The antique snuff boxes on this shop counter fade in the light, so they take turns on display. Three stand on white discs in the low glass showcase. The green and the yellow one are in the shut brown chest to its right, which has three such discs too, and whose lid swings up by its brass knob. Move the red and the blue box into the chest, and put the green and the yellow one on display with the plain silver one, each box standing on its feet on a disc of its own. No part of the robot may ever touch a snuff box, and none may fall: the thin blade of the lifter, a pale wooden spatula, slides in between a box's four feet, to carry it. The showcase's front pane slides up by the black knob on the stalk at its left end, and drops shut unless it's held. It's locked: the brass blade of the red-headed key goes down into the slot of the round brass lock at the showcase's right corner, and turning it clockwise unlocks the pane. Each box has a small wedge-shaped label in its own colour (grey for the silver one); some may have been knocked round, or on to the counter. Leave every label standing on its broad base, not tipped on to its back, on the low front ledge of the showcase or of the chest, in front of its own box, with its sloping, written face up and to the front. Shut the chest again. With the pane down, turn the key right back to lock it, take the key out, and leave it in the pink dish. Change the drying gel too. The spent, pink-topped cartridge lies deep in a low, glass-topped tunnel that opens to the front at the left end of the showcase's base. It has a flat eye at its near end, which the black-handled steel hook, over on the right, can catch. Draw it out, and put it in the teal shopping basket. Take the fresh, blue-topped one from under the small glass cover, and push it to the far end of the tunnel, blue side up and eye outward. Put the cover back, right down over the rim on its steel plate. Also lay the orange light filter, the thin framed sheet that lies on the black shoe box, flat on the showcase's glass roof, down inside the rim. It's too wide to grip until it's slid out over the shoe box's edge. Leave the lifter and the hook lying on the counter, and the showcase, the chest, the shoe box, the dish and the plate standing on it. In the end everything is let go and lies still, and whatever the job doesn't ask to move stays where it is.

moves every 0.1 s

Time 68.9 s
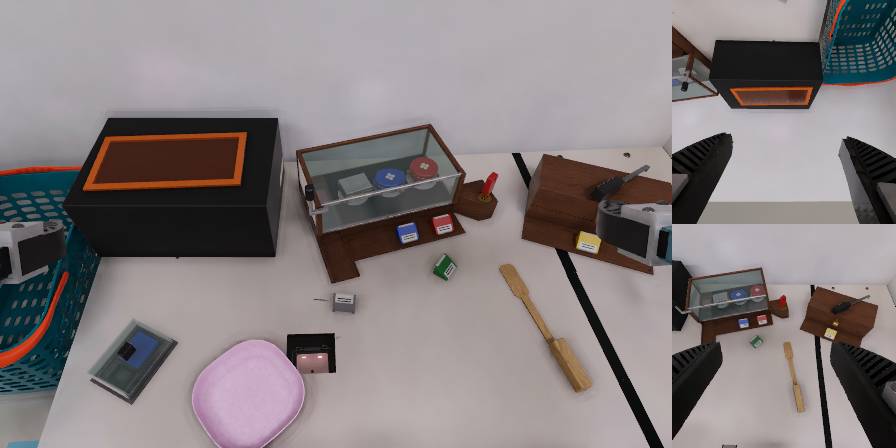C551 R567572309493562578600501508096 L426572305498564577400499498097

R485514503499498503500
R473526506497496505500
R477523507498498504500
R472529512498502502490
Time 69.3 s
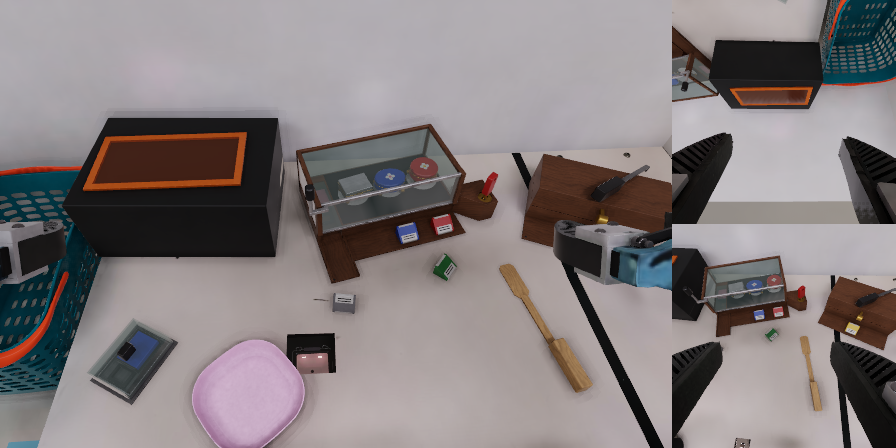C551 R559579310485564575599507514094 L426572305498564577400499498097

R462538516497504501490
R450551518495507499488
R448557518494511496493
R446556518495512494491
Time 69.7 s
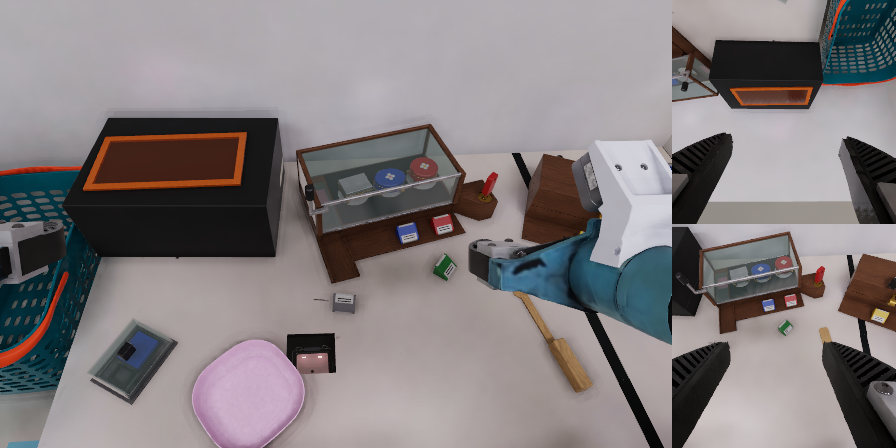C551 R544595315491570571600506507080 L426572305498564577400499498097

R445554518496511494494
R443554517496508496491
R443555517496506498493
R441554516496505500490
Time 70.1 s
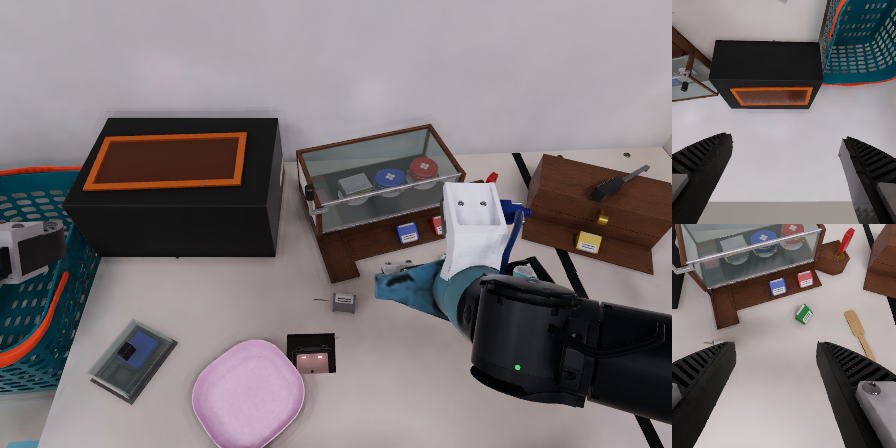C551 R526614321503575566600499496069 L426572305498564577400499498097

R440552517496504501493
R440550517496503502491
R442548516496503502494
R451541514496503501494
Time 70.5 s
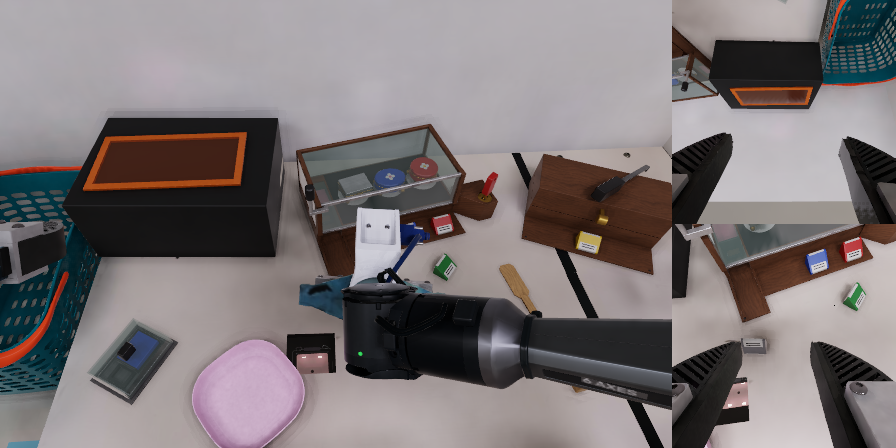C551 R507632326505579561600500492059 L426572305498564577400499498097

R459534512497502500500
R476519508
R488509504
R496502501
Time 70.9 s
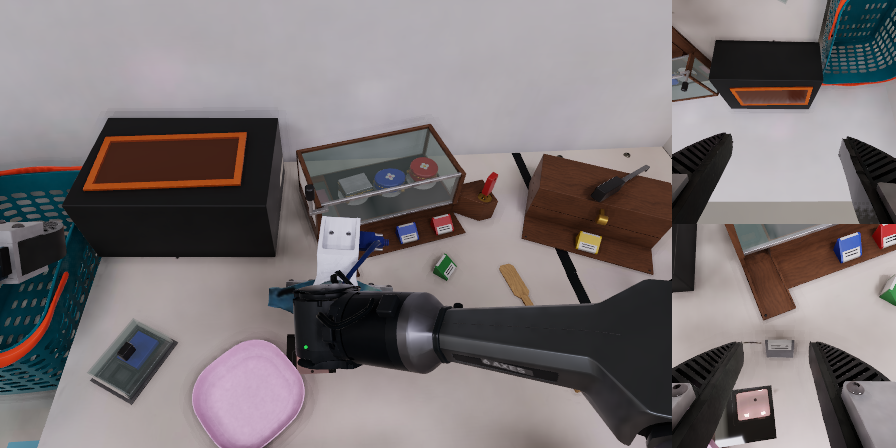C551 R500638328505581559600500491057 L426572305498564577400499498097

R498501501
hold
hold
hold
hold
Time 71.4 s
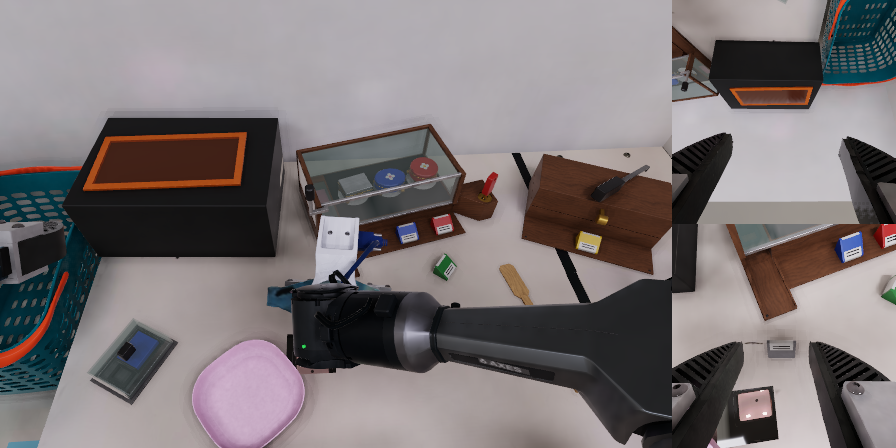C551 R499639329505580559600500491057 L426572305498564577400499498097

hold
hold
R501506501492501501500
R502512503484501502500
R502522506477501502500
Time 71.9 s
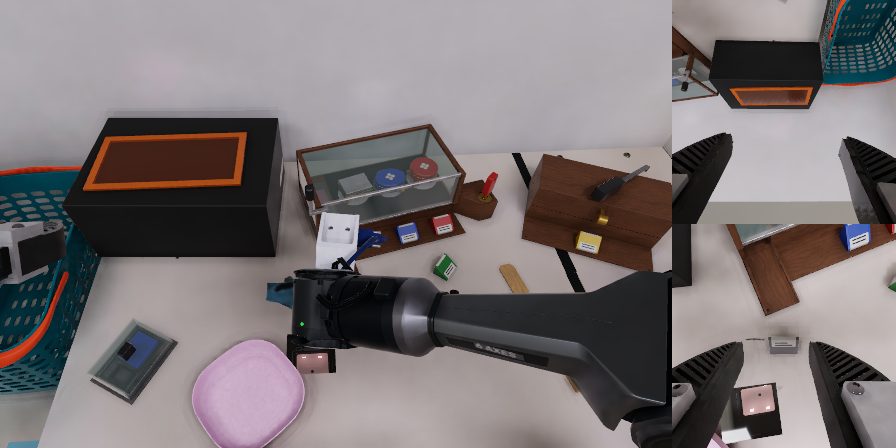C551 R499641329505586551599501489057 L426572305498564577400499498097

R503530507473501502500
R502531506480500501500
R502528504488499500500
R501517502495499500500
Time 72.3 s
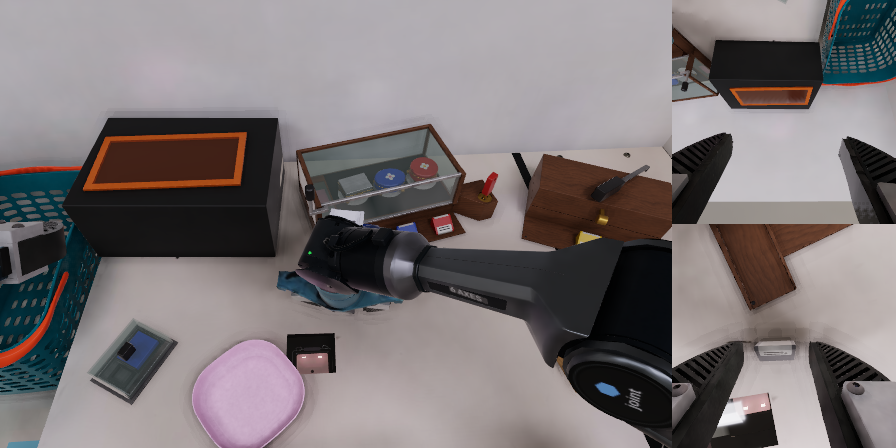C551 R501650330505595531599499487057 L426572305498564577400499498097

R500507502
R500501502
R501500502
R501500502
hold
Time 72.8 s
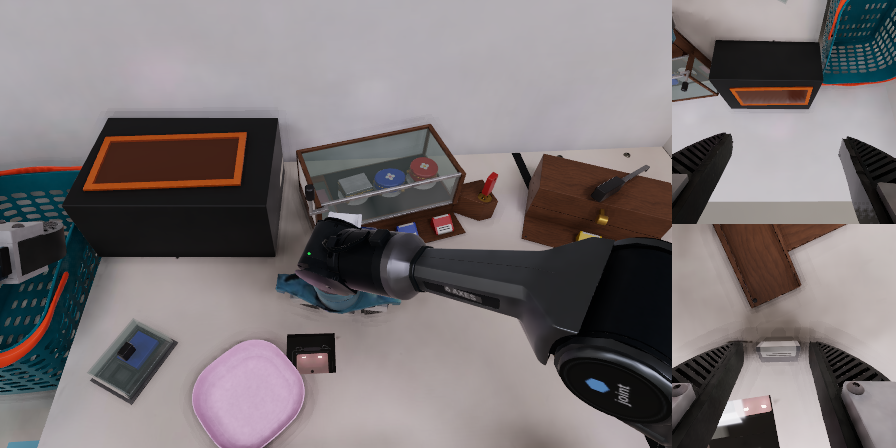C551 R500651330504595531599500488057 L426572305498564577400499498097

hold
hold
hold
hold
hold
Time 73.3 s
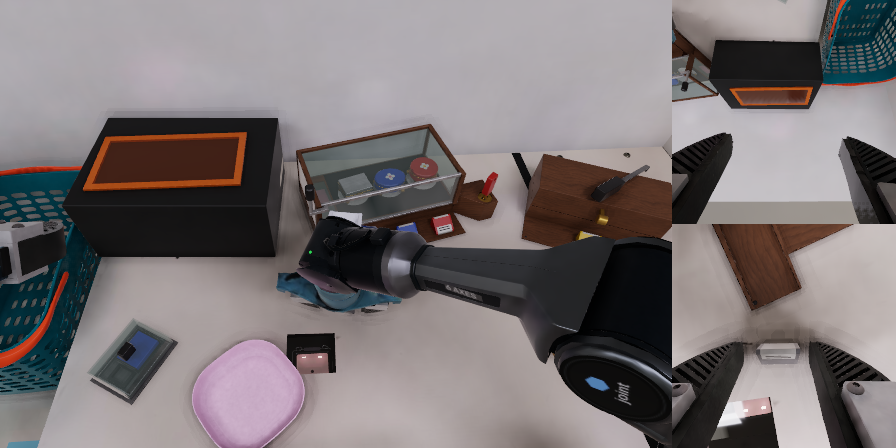C551 R500651331504595531599500488057 L426572305498564577400499498097

R501500499500500500460
R501500499500500500460
R501500499500500500460
R501500499500500500467
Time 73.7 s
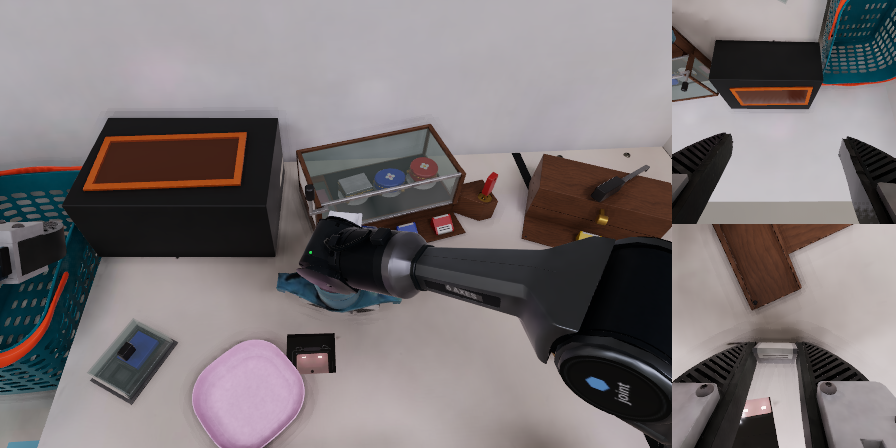C551 R500652331503595531599500488034 L426572305498564577400499498097

R501500499500500500467
R500500499500500500467
R500486499
R501472498499502501490
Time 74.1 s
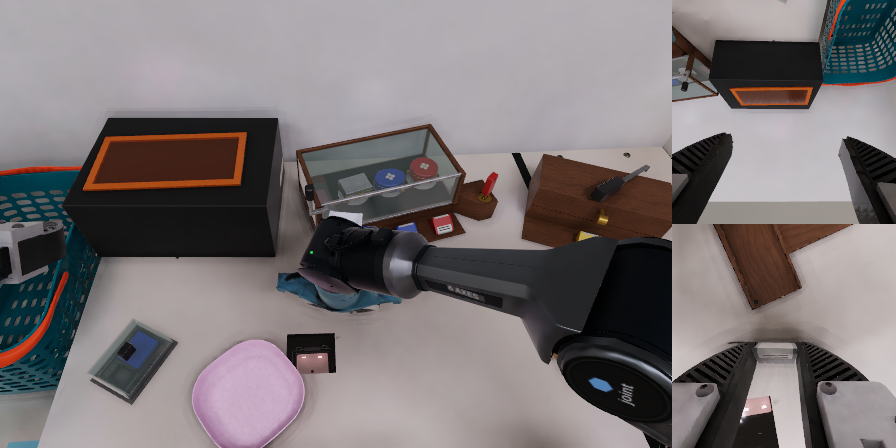C551 R500650330503595530599501488034 L426572305498564577400499498097

R499463493493511507490
R497460488487521513490
R496469484482528517490
R495479482480530518490
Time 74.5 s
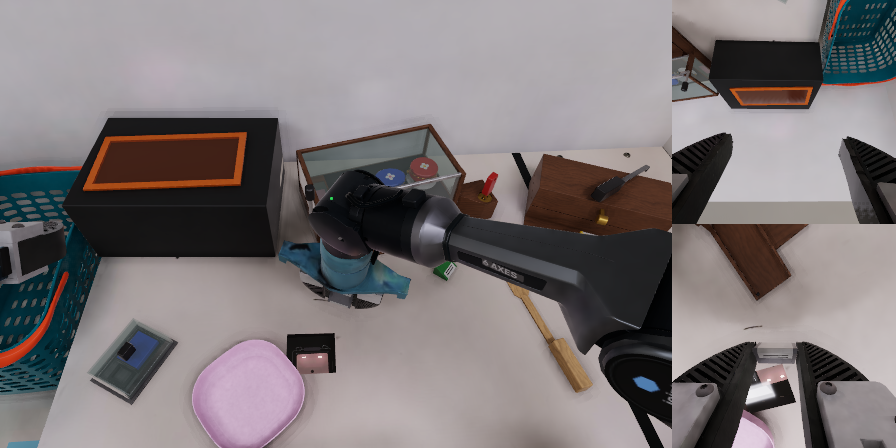C551 R499640327495598518594511467034 L426572305498564577400499498097

R491487483479531518490
R487490486479531519490
R480492491479532520490
R475494496479532520490
